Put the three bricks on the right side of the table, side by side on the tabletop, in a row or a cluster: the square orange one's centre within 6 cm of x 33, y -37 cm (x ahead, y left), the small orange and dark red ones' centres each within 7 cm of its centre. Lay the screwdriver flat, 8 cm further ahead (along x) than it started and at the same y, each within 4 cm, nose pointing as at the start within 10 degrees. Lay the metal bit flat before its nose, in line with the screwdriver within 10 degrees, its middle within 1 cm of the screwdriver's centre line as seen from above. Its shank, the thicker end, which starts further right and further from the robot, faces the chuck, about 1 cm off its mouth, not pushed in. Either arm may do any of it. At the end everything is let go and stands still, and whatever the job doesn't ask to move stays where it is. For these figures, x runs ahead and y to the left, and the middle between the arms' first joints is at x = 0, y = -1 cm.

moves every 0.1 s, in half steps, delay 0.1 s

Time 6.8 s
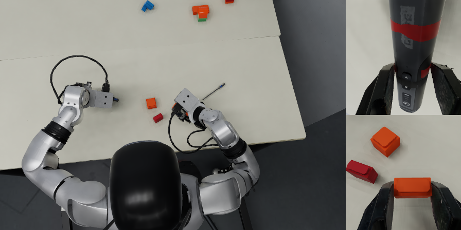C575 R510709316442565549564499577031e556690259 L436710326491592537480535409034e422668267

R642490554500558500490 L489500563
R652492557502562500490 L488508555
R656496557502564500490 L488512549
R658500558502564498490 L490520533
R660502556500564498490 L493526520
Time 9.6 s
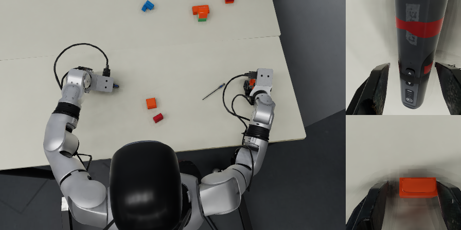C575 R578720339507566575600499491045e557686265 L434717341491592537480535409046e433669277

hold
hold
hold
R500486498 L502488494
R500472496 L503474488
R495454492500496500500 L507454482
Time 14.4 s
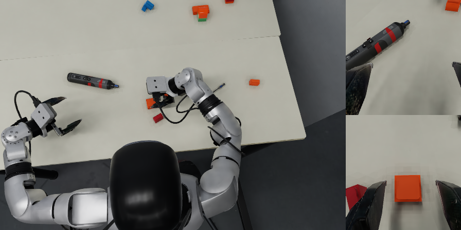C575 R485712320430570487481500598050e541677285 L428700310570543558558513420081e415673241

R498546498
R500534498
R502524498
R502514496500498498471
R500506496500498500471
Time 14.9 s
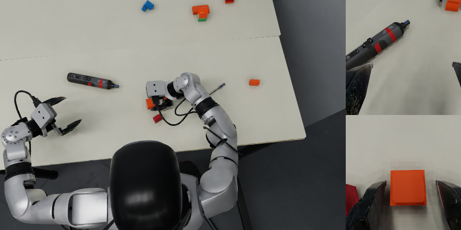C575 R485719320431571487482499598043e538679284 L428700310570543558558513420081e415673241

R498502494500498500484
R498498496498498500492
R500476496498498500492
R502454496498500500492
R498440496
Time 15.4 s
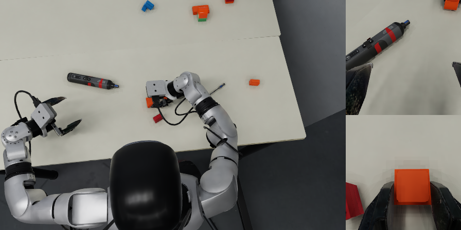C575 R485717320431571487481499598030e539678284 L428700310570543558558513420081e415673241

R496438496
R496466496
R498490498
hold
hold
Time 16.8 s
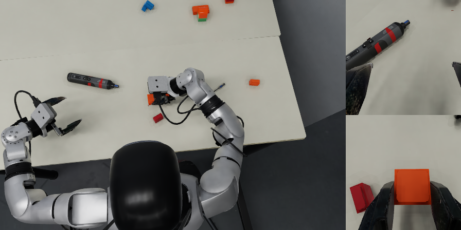C575 R488710320430571491487500599029e544677283 L428700310570543558558513420081e415673241

R621488519502572500490
R635484522502584502490
R649484525504590502490
R654482527504594500490
R660484530504594498490
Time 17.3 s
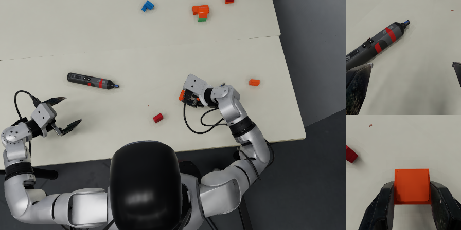C575 R518710323437572530545501589029e560680268 L428700310570543558558513420081e415673241

R666486528504596498490
R671494526504596498490
R673500523502596498490
R667506518500592498490
R664512512498588496490
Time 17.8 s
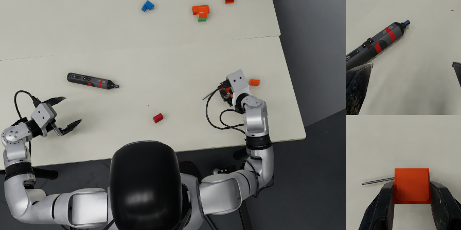C575 R552709330472570566592501538029e563684259 L428700310570543558558513420081e415673241

R638520506496570496490
R614524502496556496490
R574536497496536496490
R544542497496520494490
R524540496496508494490
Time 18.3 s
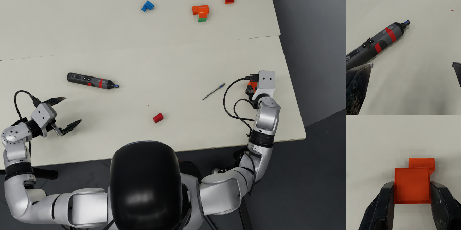C575 R576714332503571570600502494029e559686261 L428700310570543558558513420081e415673241

R516536495496504494490
R509528493496500494490
R507520492498500494490
R505512492498500494518
R500508494496500494518
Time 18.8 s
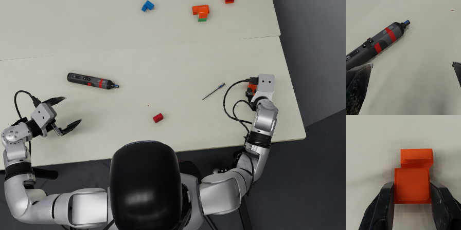C575 R577719332505571570600502492032e558688260 L428700310570543558558513420081e415673241

R504504494496500494511
R504504494496498494500
R504502494498498494500
R504502494498498494500
R506502494498500494500
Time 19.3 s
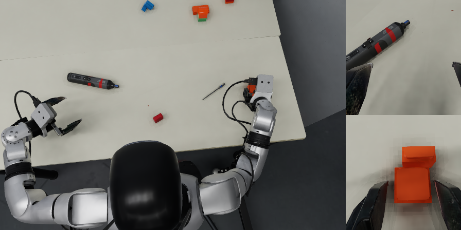C575 R577720331505571570600501491045e557689260 L428700310570543558558513420081e415673241

R506502494496500494500
R506502494496500494500
R506502494496498494500
R506500496
R506500496
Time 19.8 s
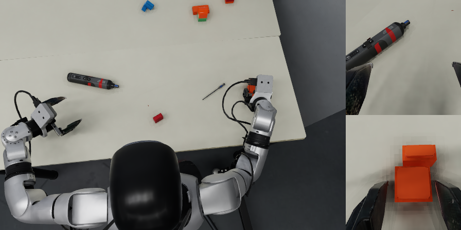C575 R577720331505571570600501491045e558689260 L428700310570543558558513420081e415673241

R508500497498500494500
R508500497498500494500
R508500497498500494500
R506484494
R507468492
R497450486498496494500
R487440483500494496500
R450454474500488496500
R420472464500482496500
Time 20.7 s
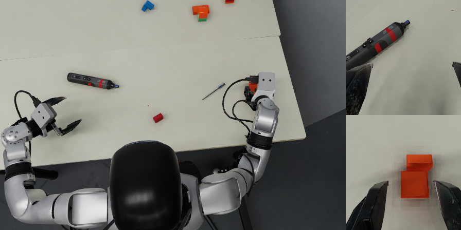C575 R574712330505571571600500493045e558688260 L428700310570543558558513420081e415673241

R381484455502472494500
R357488450502468494500
R341492446502464494505
R330494445502458498505
R318500443500456502505
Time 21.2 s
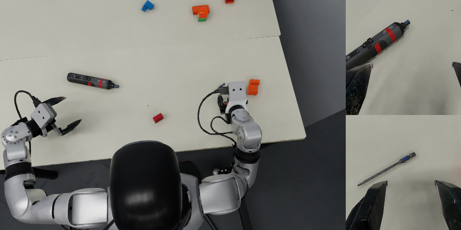C575 R547708322493568573599498512049e553694256 L428700310570543558558513420081e415673241

R322504439502456502500
R308508434502454500500
R295510429504450498500
R320512437502456498500e449512508
R365512450502468494500e473502510
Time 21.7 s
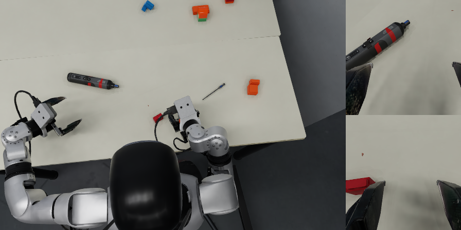C575 R505708310467565569590501543052e540699256 L428700310570543558558513420081e415673241

R432512469500484496500
R471512480498492498500
R499510490
R499508490e516496501
R497506490e514496501
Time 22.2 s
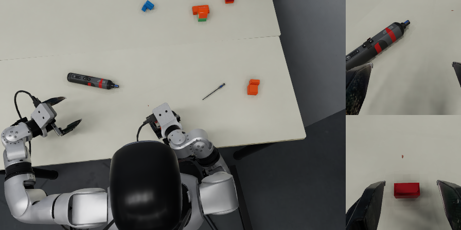C575 R494708307462564567586498551052e538699258 L428700310570543558558513420081e415673241

R495506490
R493506487
R495506490
R495506490
R495506490
R497508490
R497508490
R497506490
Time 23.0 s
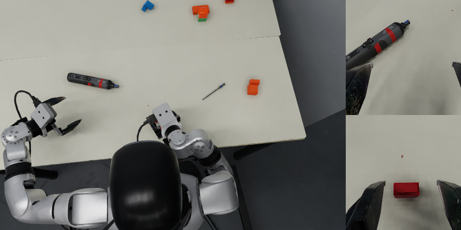C575 R494708307462564567586498551052e539698258 L428700310570543558558513420081e415673241

R497506490
R497506490
R493516491
R490526493
R492544497
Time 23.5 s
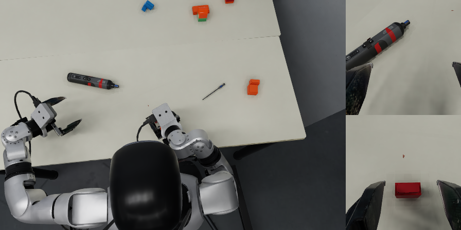C575 R494709307461564566586499551052e540698258 L428700310570543558558513420081e415673241

R492558497e527498482
R492558495
R492550493
R493534491
R497524492
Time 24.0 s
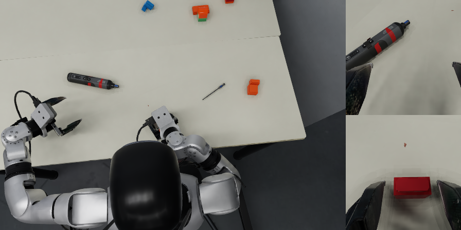C575 R493718308462565566586498551052e544698256 L428700310570543558558513420081e415673241

R497514490498498500469
R499508490498498498469
R499504488498498498482
R499502488498498498491
R499478488498498500491
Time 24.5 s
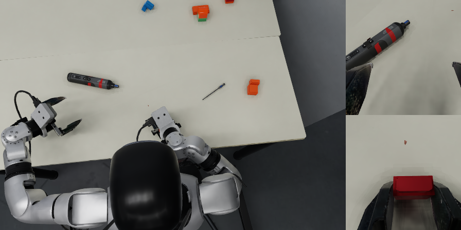C575 R493720308462564566586498551031e544698255 L428700310570543558558513420081e415673241

R497454488498498500491
R495442490
R497446488
R499476488
R499500486e514494507
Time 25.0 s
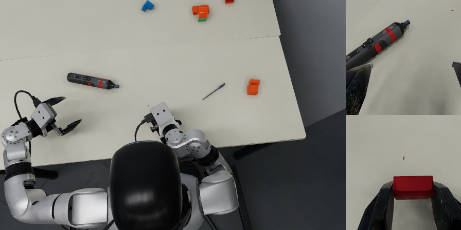C575 R492709308462564567586498550030e539698259 L428700310570543558558513420081e415673241

R501510490e524494502
R495508488
R489504487
R493506489
R495506490
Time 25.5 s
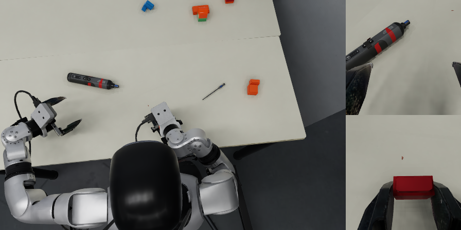C575 R493709308463564567586498550030e541698259 L428700310570543558558513420081e415673241

R495506490
R495506490
R495506490
R495506490
R497506492
R497506492
R495506492
R497506492
R497506492
R497506492
R497506492
R512504495498500500490
R528502498498504500490
R568500505498514500490
R599496511498520500490
R633494522500528500490e591466461
R646490527500530502490e592456453
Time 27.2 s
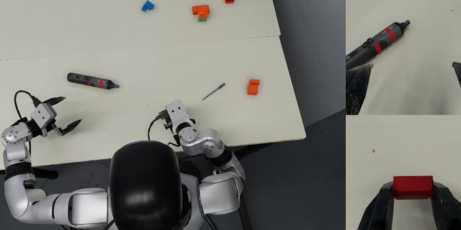C575 R507709310470566569591497542030e549695256 L428700310570543558558513420081e415673241

R654492531502534504490
R656494533502534504490
R668498538502538500490
R672500539502538498490
R672504537502538498490
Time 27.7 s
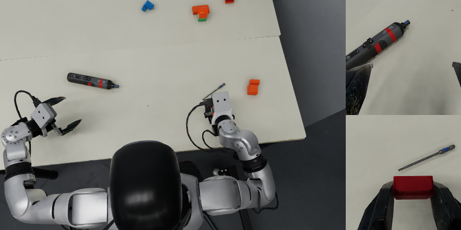C575 R541709317487566574598499518030e564686247 L428700310570543558558513420081e415673241

R674508533502536498490
R651514525500532496490
R629520519498526496490
R583532510498518496490
R556542502498512494490
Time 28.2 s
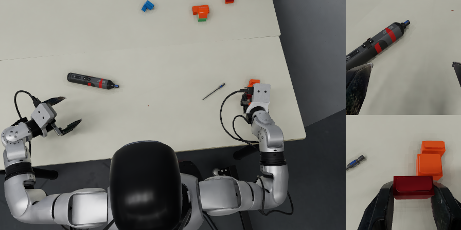C575 R572711324503565576600501495030e568680246 L428700310570543558558513420081e415673241

R528544496498504494490
R516540495496502494490
R510530495
R508522495
R507512492498500496516
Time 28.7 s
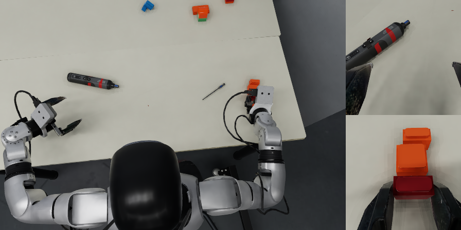C575 R576718324507565576600500491031e567682246 L428700310570543558558513420081e415673241

R503508492498500496516
R503504492498500496511
R505504492
R505504492
R507506492
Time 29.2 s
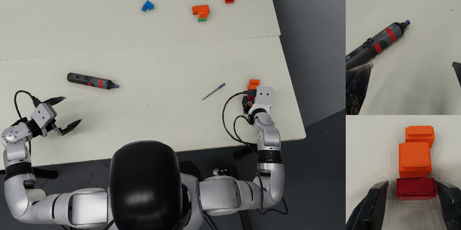C575 R575719325506564576600500492045e567682246 L428700310570543558558513420081e415673241

R507506490
R507506490
R507506492
R507504492
R507506492
R507504492
R507504492
R507504492
R507504492
R507490490
R505476490
R501456490496496498500
R497444490496492500500
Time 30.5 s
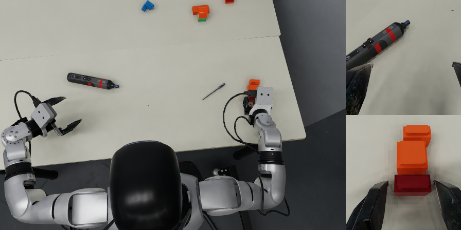C575 R576717323507565575600499492045e568681246 L428700310570543558558513420081e415673241

R488456493488478499500
R480474497482468501500
R470492500470448498500
R462506497460434495500
R462512495451422484500
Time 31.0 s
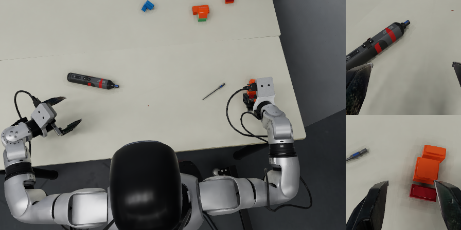C575 R570708325488573567598498519045e572671251 L428700310570543558558513420081e415673241

R463522489447416478500
R469532482446414466500
R480536478449412458500
R481530481455412451495
R481528485462410445495
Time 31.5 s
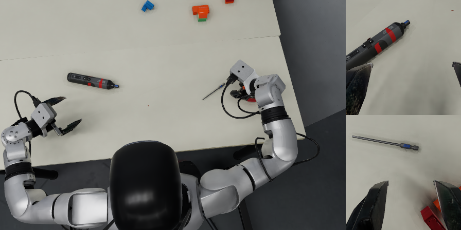C575 R556707327470592526563498578044e567660270 L428700310570543558558513420081e415673241

R481522491474410442500
R480516497482410441500
R476512502492410441500
R471508508498410442500
R467506512508408444500
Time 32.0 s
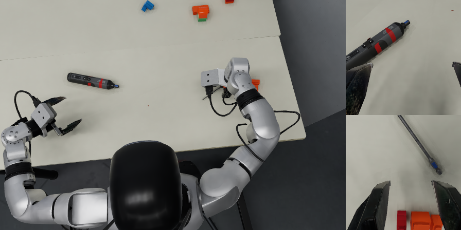C575 R547711327502600500495500600041e559659281 L428700310570543558558513420081e415673241

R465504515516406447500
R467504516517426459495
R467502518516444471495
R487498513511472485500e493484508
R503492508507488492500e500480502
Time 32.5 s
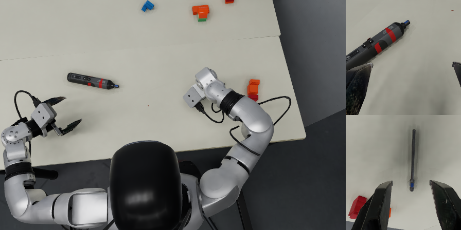C575 R539713328528595517441502581037e555659284 L428700310570543558558513420081e415673241

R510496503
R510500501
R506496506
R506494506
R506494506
